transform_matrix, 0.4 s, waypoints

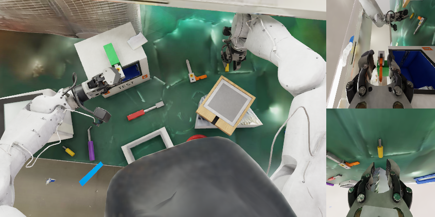R 455 -412 54, -15 6 -99, -41 -91 0, 31. L 482 40 272, 9 -100 2, 0 -2 -100, 35. Camera 179 -8 1038, 19 -7 -98, -34 -94 0
right matrix: 0.900 -0.411 -0.145 0.455 -0.405 -0.912 0.065 -0.412 -0.159 0.001 -0.987 0.054; gripper: 0.031
left matrix: -0.996 0.003 0.087 0.482 -0.087 -0.022 -0.996 0.040 -0.001 -1.000 0.022 0.272; gripper: 0.035

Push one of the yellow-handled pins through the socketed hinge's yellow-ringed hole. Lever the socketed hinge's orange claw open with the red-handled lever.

right matrix: 0.900 -0.411 -0.145 0.455 -0.406 -0.912 0.066 -0.412 -0.159 0.000 -0.987 0.054; gripper: 0.032
left matrix: -0.997 0.003 0.080 0.478 -0.080 -0.020 -0.997 0.055 -0.001 -1.000 0.021 0.271; gripper: 0.036
